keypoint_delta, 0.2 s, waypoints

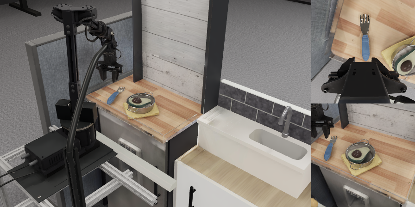R -163 565 1109, -1 100 -1, 94 1 -34, 33. Camera 657, 0 52 85, 100 0 0

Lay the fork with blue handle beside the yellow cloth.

done
